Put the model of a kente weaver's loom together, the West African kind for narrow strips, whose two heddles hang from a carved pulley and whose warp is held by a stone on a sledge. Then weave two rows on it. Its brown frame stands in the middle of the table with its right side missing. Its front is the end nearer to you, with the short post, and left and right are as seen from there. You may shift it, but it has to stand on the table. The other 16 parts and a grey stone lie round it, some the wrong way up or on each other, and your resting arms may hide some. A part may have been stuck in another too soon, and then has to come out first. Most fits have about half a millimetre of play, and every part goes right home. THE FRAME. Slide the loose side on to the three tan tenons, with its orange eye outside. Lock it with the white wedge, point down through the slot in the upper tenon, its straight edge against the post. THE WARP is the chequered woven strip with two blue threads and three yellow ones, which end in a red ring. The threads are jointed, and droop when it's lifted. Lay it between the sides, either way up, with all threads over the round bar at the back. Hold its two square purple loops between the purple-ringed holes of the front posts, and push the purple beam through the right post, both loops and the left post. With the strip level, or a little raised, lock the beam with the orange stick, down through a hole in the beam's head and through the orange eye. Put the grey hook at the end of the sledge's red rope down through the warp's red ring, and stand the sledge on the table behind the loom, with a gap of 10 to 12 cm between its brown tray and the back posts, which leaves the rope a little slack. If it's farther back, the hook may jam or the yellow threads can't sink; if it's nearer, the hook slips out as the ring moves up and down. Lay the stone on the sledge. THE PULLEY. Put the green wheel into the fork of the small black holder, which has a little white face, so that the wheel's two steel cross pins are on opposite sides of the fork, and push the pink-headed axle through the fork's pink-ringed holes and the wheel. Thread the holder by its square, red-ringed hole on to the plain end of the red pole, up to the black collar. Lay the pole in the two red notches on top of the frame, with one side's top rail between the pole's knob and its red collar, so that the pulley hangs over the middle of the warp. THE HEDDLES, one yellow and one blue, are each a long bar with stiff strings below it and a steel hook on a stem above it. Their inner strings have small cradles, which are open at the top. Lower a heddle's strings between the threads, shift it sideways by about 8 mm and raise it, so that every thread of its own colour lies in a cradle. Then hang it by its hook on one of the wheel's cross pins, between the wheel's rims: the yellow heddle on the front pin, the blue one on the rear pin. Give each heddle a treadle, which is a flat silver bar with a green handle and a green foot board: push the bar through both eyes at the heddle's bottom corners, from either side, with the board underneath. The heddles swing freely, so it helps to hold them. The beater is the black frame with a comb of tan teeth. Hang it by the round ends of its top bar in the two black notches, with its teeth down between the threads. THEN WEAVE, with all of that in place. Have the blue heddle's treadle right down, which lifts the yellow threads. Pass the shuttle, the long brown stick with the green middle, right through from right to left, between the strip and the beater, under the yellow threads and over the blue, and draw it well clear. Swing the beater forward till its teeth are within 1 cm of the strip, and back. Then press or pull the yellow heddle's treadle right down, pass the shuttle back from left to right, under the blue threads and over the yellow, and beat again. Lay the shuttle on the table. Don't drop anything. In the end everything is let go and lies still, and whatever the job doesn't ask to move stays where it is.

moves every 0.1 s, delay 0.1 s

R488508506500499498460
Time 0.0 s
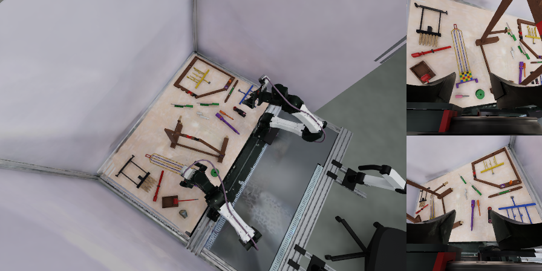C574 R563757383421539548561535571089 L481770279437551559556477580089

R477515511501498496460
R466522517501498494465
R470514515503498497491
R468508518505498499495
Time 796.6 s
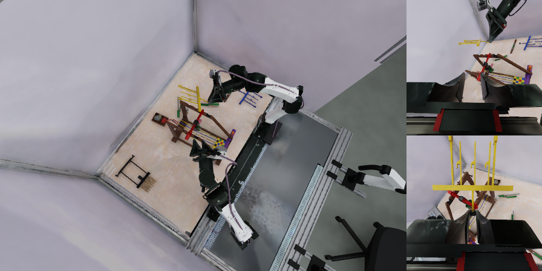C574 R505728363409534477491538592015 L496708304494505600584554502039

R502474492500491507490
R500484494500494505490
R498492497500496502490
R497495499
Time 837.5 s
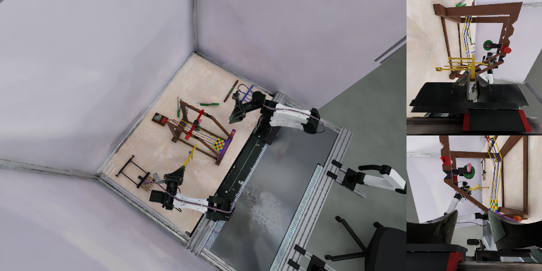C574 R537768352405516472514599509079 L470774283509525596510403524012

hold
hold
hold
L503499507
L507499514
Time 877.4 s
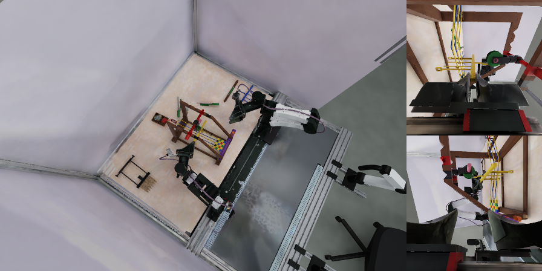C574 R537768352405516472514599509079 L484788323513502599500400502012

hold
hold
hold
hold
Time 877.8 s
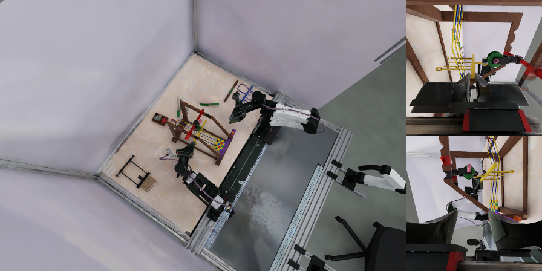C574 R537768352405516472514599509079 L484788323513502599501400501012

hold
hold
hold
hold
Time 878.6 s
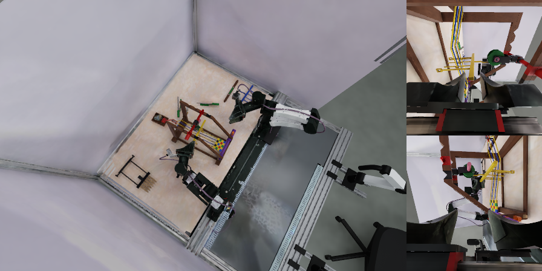C574 R537768352405516472514599509079 L484788323512501599501400501037

L500503500
L500503500
L500502500
L500502500
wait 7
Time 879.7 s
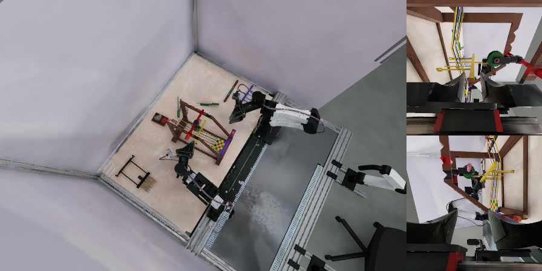C574 R537768352405516472514599509079 L483789323512501599501400501038

hold
hold
hold
hold
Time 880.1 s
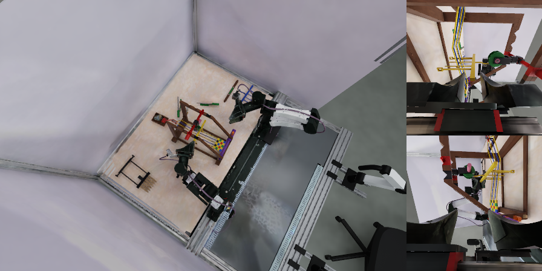C574 R537768352405516472514599509079 L483789323512502599500400502038

hold
R506506511502505494460 L500499492
R513513522503510488460 L499499484
R518519531504515482463 L498499477
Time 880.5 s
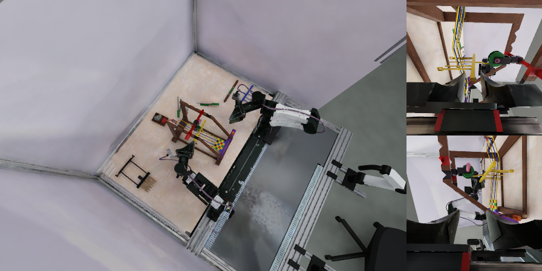C574 R538769353406519473517598509055 L483789322512502599500400502038

R522520536506517480490 L501499473
R523525534505516477494 L504494469501500501500
R525529533504515476500 L506488467502500503500
R526532532504515475500 L507480468503499504500
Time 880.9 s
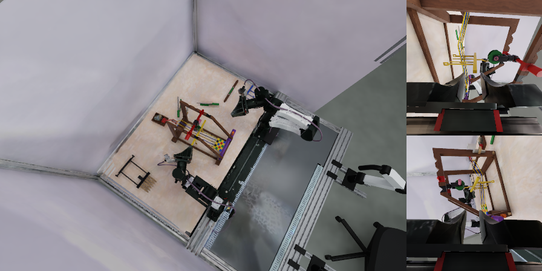C574 R542771363406531490530595510032 L480791316510503599497400503038

R526532532504515475500 L509476471502499504500
R526530532504516475500 L511472476501498503500
R526528533504516475500 L512471478500497501500
R527526534505516476500 L513468480500495500500
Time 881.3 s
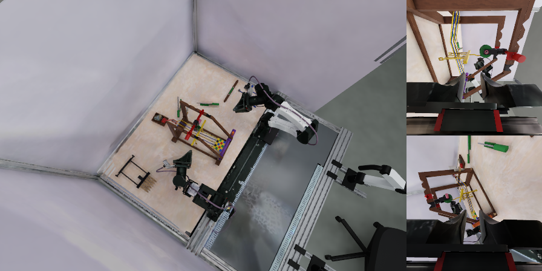C574 R549780375416554509554584505032 L480781306506500600503400500038

R527525534505517476500 L514468482499493498500
R521518525504512482500 L511481487498495496500
R520516523504511484500 L509481490497493494500
R519514524504512485500 L506482491497491493500
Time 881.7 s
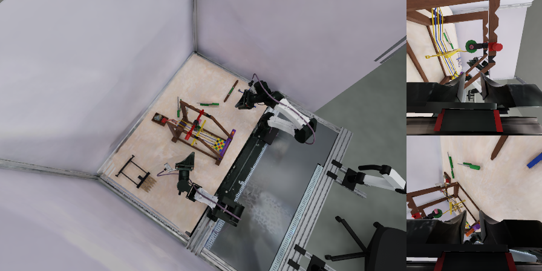C574 R555787383431569522570571499032 L484767301503497600509401496038

R519513525504512485500 L505479491497490493500
R519512526504512485500 L506469492499489496500
R519512527504513484500 L503466493499488496500
R519512527504513485500 L501467495498488495500
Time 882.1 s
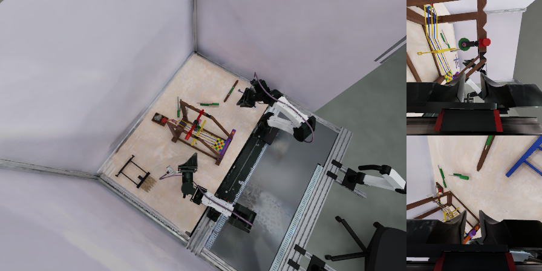C574 R559791390443576531579561493032 L488758298497497600509400497038

R520512527505513484500 L503465496499487495500
R521512528505514484500 L504465498498487495500
R520510529505514485500 L504468499498487495500
R520508530506515485500 L505466501499486496500
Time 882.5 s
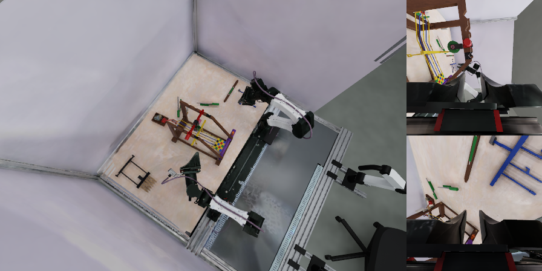C574 R563796395458583536586550486032 L490746297488496599511401497038

R519508531506515486500 L504467503499485496500
R519508532506515486500 L504468504499484496500
R518507532507515487500 L504466505499482498500
R518506533507516487500 L504465506499479499500
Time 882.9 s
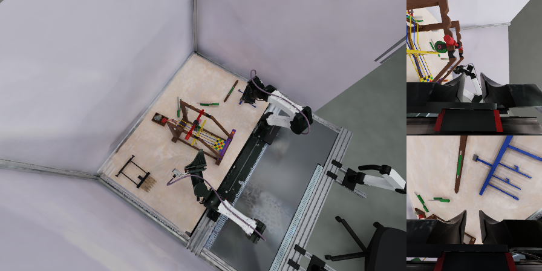C574 R569801402477587543591535478032 L496731298479494597511401496038

R518505533508516487500 L502466507499478500500
R514501527507513490500 L495479503498480500500
R515502527507513490500 L491479503498478501500
R516502528507514489500 L491478506498476501500
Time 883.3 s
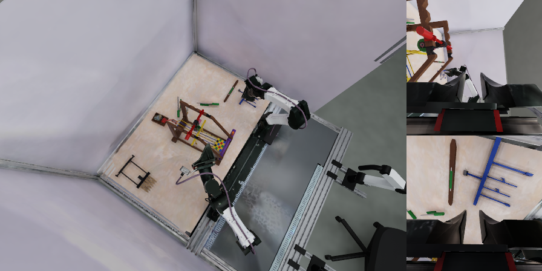C574 R572805409492588547592525470032 L502719300469492595511401495038

R518505530507515488500 L500469510498477503500
R516503525506513490500 L496475506499480503500
R517502526507514489500 L489476503499476504500
R518502528507514488500 L488478503499475503500
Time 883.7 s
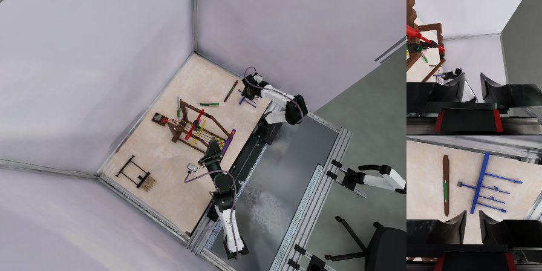C574 R576808414506587550591516462032 L507710305459492591512401497038

R519504530507515487500 L498472507499477504500
R517502523506513490500 L496478504500481503500
R517501523507513490500 L489489501499483503500
R517500523507512490500 L487496498500487502500
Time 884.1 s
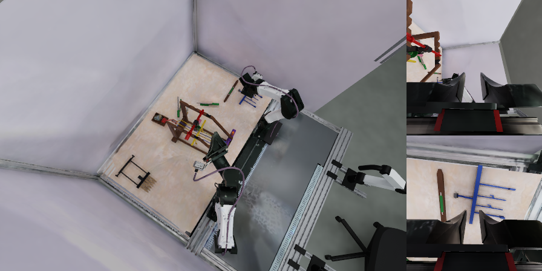C574 R579811420519584551589507455032 L510703309448492585515401500038

R517502524507512489500 L493494499501491502500
R518502521506512489500 L498492501502495501500
R516500518506511491500 L500493503502497501500
R513496514506508494500 L501494504502498501500
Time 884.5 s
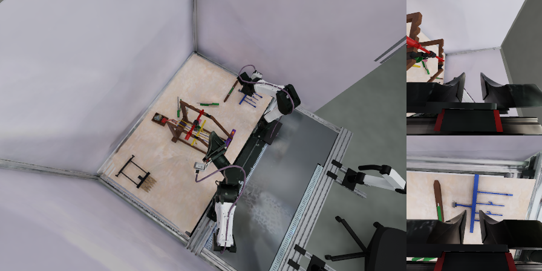C574 R581813424530580552586501449032 L507703309441492580516401502038

R511495510505507496500 L502494505502498501500
R510494507504505496500 L504493505502498502500
R510495505503505497500 L505493506502498502500
R509495505503504497500 L504493505502498502500
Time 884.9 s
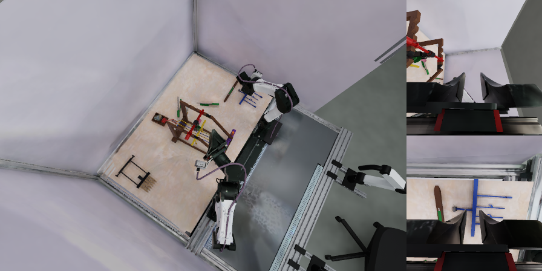C574 R582813426533579553584501446032 L508704311441493580516401503038

R509495505502504497500 L502492502503498501500
R509495505502504497500 L500492499503498501500
R509496504502504497500 L499492497503498501500
R508496504502504497500 L500493498
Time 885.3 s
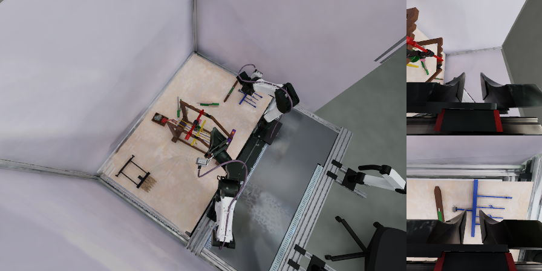C574 R582813426533578553584501446032 L509704313440493580516401503038

R508496504502504497500 L500493498
R508496504502504497500 L500494498
R508496504502504497500 L500494498
R508496504502504497500 L501494498
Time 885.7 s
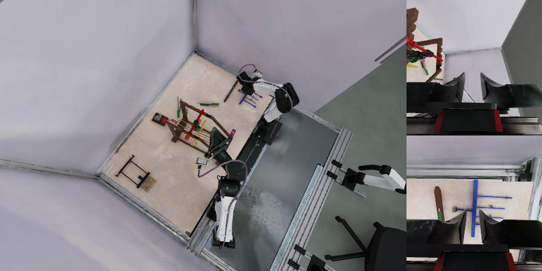C574 R582813427533578553584501446032 L509704313440492580516401503038

R508497503502503497500 L501494498
R507498501500503497500 L501494498
R505500499 L500494498
R504500498 L500494498
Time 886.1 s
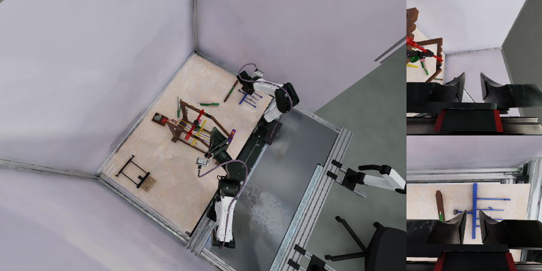C574 R583812428535576554582502444032 L509704313440492579516401503038

R504501497 L500495498
R504501496 L500496498
R503501496 L500496499
R503501496 L500496499
R503501496 L500496499
R503501497 L500496498
R503501497 L500496498
R502501497 L500497498
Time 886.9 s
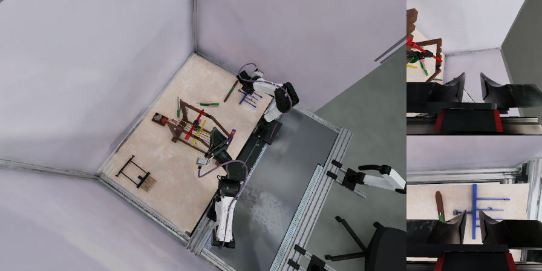C574 R583812428536576553582501443032 L509703313440492579516401502038

R502501497 L500497499
R502501498 L500497499
R502501498 L500497499
R502501498 L500497499
R502501498 L500497499
R502501498 L500497499
R502501498 L501498499
R502501498
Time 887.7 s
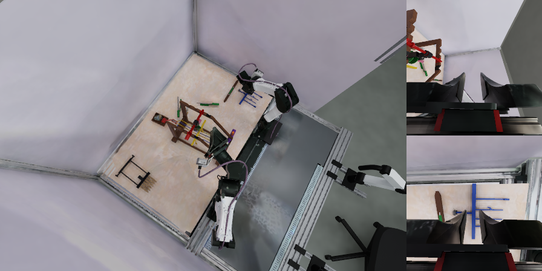C574 R584812428537576553582501443032 L509703313439491579517401502038

hold
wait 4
R501509502
R503515503
R503520504
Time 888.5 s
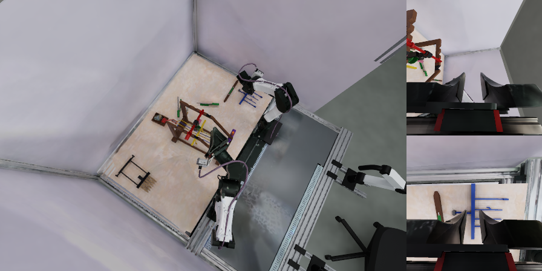C574 R584813428537577552582500442032 L509703313439491579517401502038

R502518503
R500515504
R498513505502498502500
R499513504
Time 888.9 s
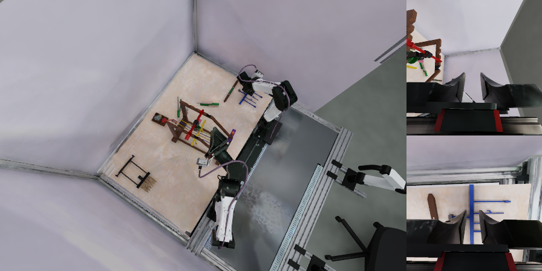C574 R586817429539576552581499441032 L509703313439491579517401502038

R499514503
R498513503
R498513503
R498513502
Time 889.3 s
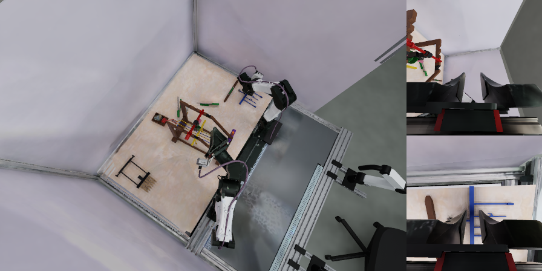C574 R586820430538576552581499441032 L509703313439491579517401502038

R498510501
R497507500
R497505499
R497505499
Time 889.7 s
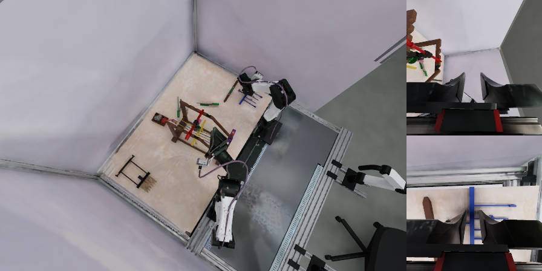C574 R586822430538576553581500441032 L509703313439491579517401502038

R498505499
R498505498
R498505498
R498505498
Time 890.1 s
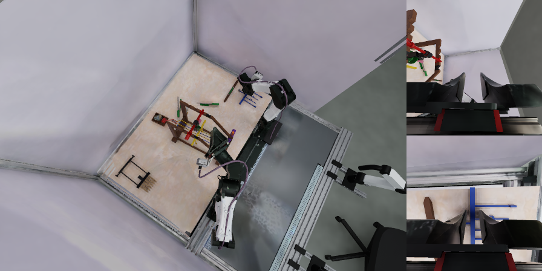C574 R586821431538576553581500442032 L509703313439491579517401502038

R498505497
R498505497
R498505498
R497505498
R497505498
R497505498
R497505498
R497505498
R498505497
R497504498
R497503498
